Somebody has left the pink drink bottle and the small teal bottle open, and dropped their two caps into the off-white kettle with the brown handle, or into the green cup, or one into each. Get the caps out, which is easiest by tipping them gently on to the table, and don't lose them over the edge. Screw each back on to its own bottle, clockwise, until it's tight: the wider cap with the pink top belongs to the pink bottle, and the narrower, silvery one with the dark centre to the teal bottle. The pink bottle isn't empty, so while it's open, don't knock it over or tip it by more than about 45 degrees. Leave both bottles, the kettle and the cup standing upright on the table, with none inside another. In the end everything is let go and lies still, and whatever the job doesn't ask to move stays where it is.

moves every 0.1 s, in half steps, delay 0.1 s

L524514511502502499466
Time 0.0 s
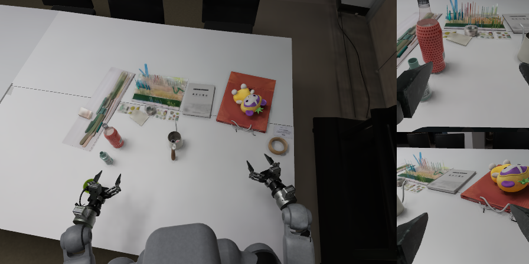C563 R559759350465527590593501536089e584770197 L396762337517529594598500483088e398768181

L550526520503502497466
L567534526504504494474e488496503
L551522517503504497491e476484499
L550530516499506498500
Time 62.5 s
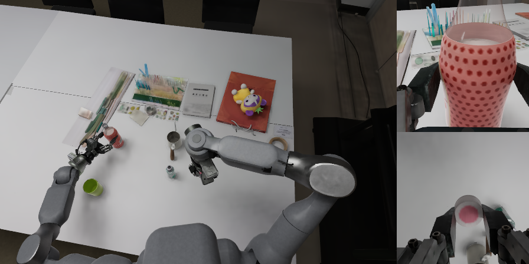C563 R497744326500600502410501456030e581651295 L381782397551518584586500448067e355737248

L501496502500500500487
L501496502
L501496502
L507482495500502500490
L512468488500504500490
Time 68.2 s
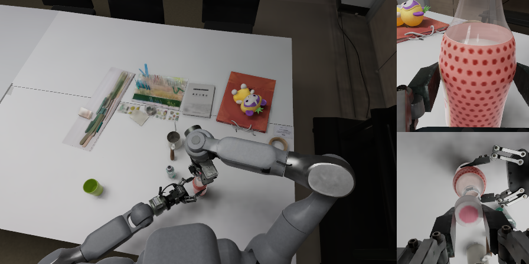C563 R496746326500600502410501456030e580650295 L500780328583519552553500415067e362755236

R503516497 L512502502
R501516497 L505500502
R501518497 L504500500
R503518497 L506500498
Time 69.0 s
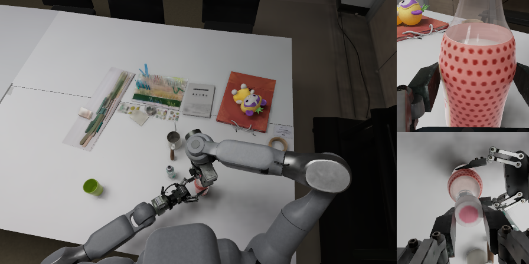C563 R496752326500600502410501456030e580653297 L501782328584519552553501415067e363757237

L506498498
L504498498
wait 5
R503508501498500501500
R506516504
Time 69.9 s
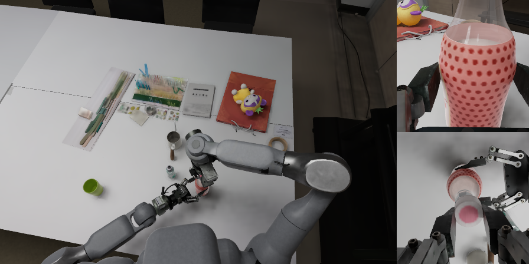C563 R497752326500600502410501456030e580653297 L502782328584518551552500415067e364758237

R505518502
R502514499
R499514498
R500516500
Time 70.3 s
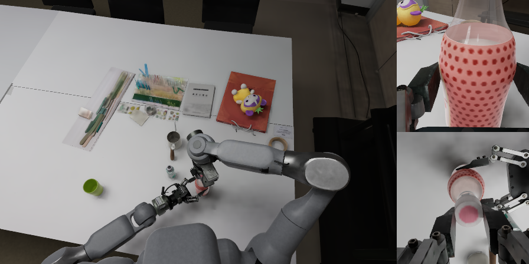C563 R497755326500600501410500456030e581655299 L502782328584518551552500415067e364758237

R502516499
R501516497
R501512497
R501512497
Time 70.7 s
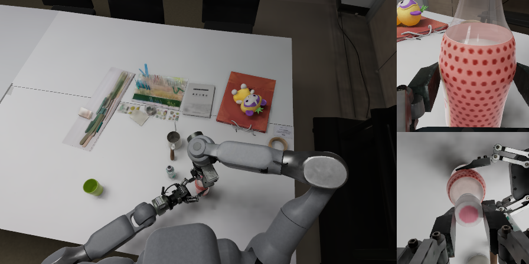C563 R497758326500600501410500456030e581657300 L502782328584518551552500415067e364758237

R500514500
R502516499e505518511
R501514497e505516511
R503514497
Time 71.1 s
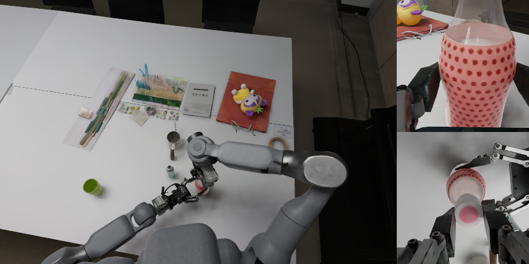C563 R497759327499600502410500455030e582658300 L501782328584518552553500415067e364758237

R505514496497530499500
R505512496497560499500
R506512493497570499490
R506512493497570499490
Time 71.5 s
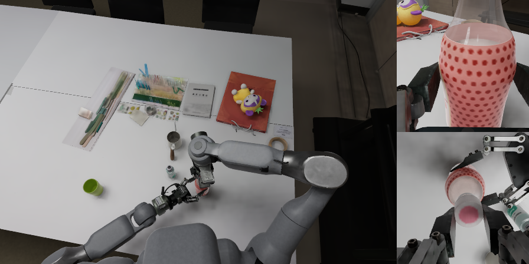C563 R497759327498600502402499482030e581656300 L501782328584518552552500415067e364758237

R507510495497570497504e477464482
R505508496497568497500e474462481
R505506496499568498500
R505504496499570498500
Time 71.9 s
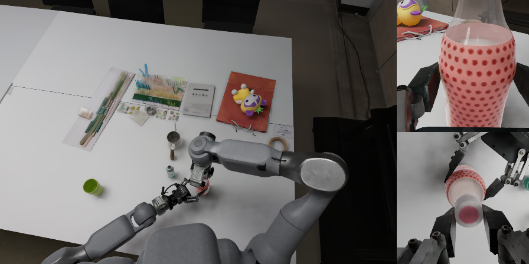C563 R498760327499600501406499534030e578651297 L502782328584518551552501415067e364758237

R505502496499570498500
R504502498499568498500
R504502498499568498500
R503502497499568498500
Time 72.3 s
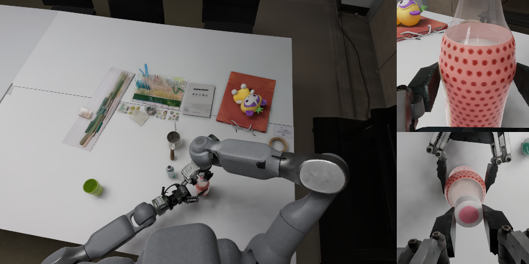C563 R499760327499600501436499577030e577648295 L502782328584518551552500415067e364758237

R503502497499568498500e467460475
R503500497499568498500e418410435
R508500499500538496500
R511500500502510495500
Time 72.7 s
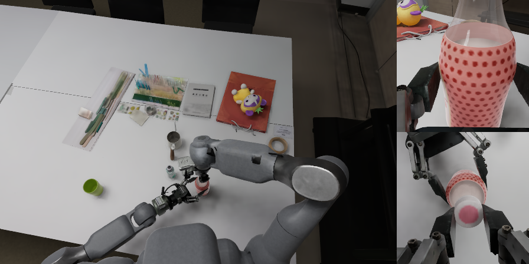C563 R498760326499600500478500597030e570641290 L502782328584518551552500415067e364758237

R508502499
R506502499
R506502499
R506502498
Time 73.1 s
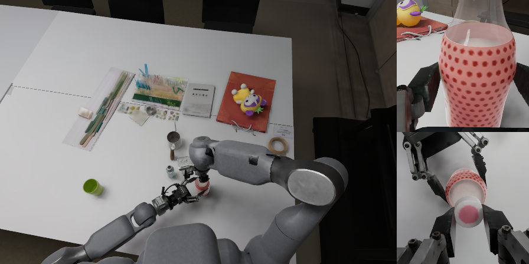C563 R499760326500600501480499598030e567637287 L502782328584518551552500415067e364758237

R506502498
R504502498
R504502498
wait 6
R502504499
R502506499
R501506497499520498500e468478481
R503504497499540498500e439456459
R504502498499540498500
R506502498499536498500
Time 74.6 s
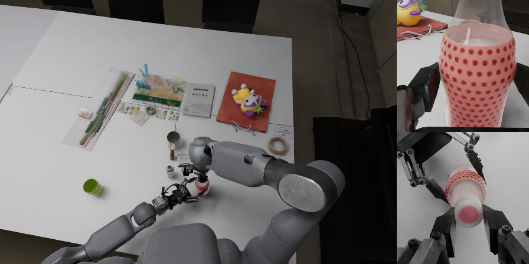C563 R499761326500600501498499600030e560633283 L502782328584518551552500415067e364758237

R503502497500536500500e431466455
R503502497501536497500e428470454
R505502496501536497490
R505502496499538498490
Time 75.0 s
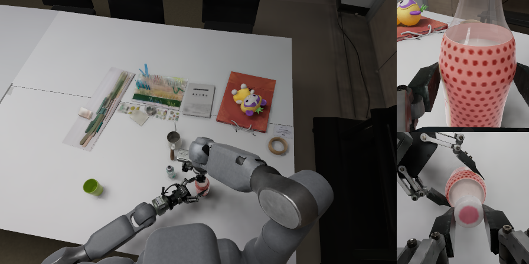C563 R499761326500600501525499597031e547627275 L502782328584518551552500415067e364758237

R503502497499538498490
R503502497499536498490
R503502497499520498490
R503502497500506500504
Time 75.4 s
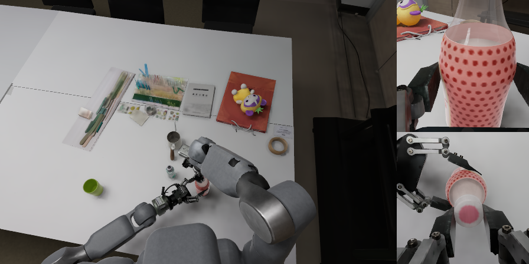C563 R499761325501600500549500587030e537625269 L502782328584518551552500415067e364758237

R501502497
R501502497
R501502497
R501502497
R501502497
R501502497
R501502497
R501502497
R501502497
R501502497
R500502496
R500502496499500498517 L500500500499500498521
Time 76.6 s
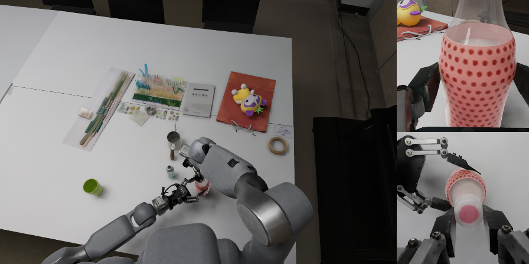C563 R499761325500600500550500587030e536624268 L502782328584518551552500415067e364758237

R501502497499500498517 L500500500499500498521
R496500500500498500514 L500504496500502500517
R493498505501498502505 L502512490499502503507
R493498503 L501512493
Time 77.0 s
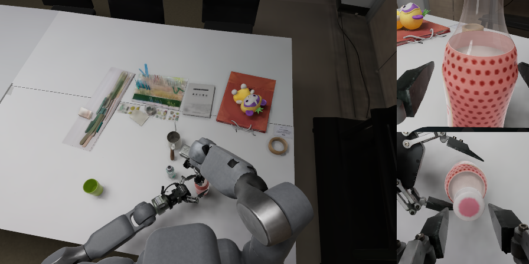C563 R501761325502600499550500587046e536624268 L501780329584516552553501415086e364758237

R494498502 L501508493
R496498502 L502506495
R496498500 L500504496
R497468499 L480492484
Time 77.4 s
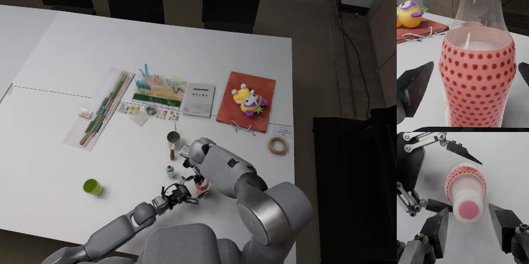C563 R500761325501600500550500587046e536624267 L502782328584517552552501415087e363757236

R500442500502498506500 L461482475
R504454509506500504500 L471484484
R504482509 L491492495
R505498502 L500496500
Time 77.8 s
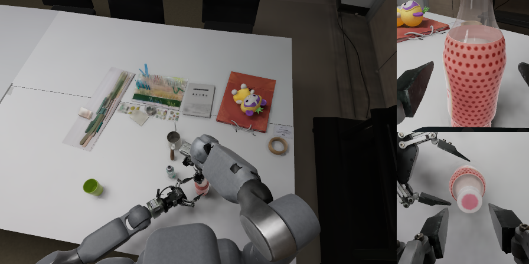C563 R499754325498600501549500587046e537623262 L497780325584518552552501415087e360752233

R504500500
R504500500
hold
hold
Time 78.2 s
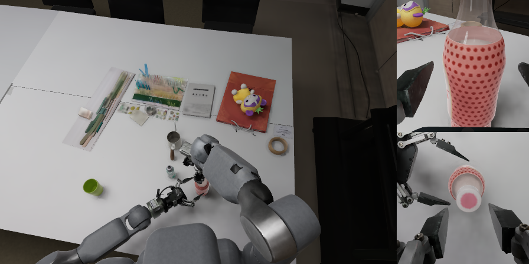C563 R500754325498600501549500587046e537622261 L497780325584518552552501415087e359751233

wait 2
R505488491500488500500 L479492487
R508478483500478500500 L464486476
R501476482498476501500 L462486477
R497486488498486501500 L481490486
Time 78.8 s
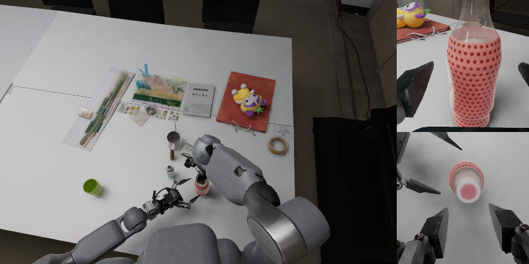C563 R502752323499600501540500592046e541622260 L492778322584517552552501415087e357746230

R498488490501488502500 L485492489
R501486491501486502500 L484492487
R500488489498488501500 L482494488
R499490492500490500500 L485494489
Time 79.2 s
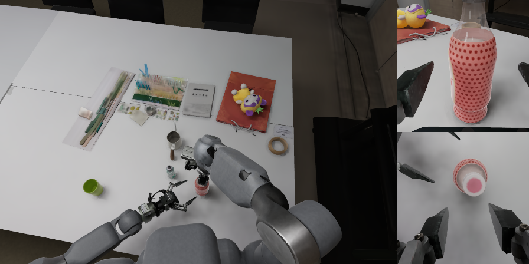C563 R502749322499600500532500595046e545622258 L488776320584517552552501415087e354739228

R499490492500492500500 L487494490
R499492492500492500500 L488496492
R499492494500492500500 L488496492
R501492491500490500500e496498486 L488496492
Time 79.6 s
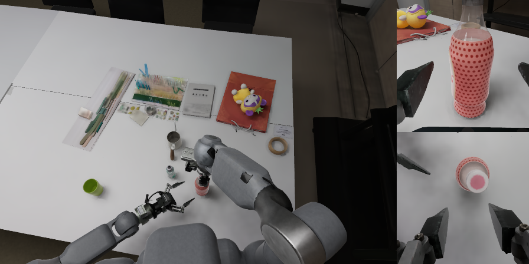C563 R503747321499600500527500596046e547622257 L485775318584517552552501415087e352734226

R499494494500494500500e495498487 L493496494
R504498498
hold
hold
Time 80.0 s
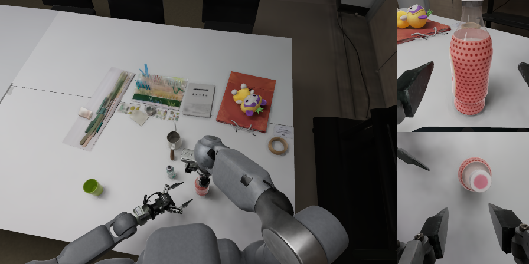C563 R502746320498600501523500597046e547621256 L484774317584517552552501415087e352732225

hold
hold
hold
hold
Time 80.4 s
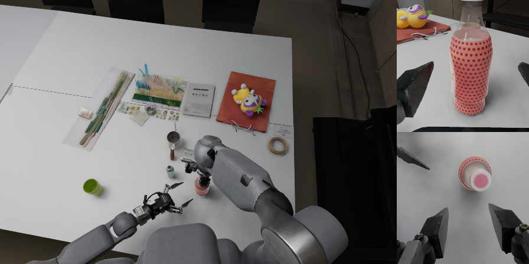C563 R503747320499600500523500597046e546621256 L484774317584517552552501415087e352732225

hold
hold
hold
hold
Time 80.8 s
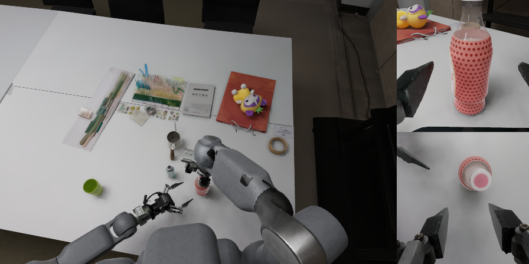C563 R503747320499600500523500597046e546621256 L484774317584517552552501415087e352732225

hold
hold
hold
hold
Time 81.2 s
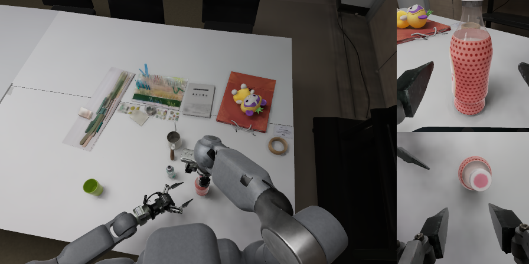C563 R503747320499600500523500597046e546621256 L484774317584517552552501415087e352732225

done
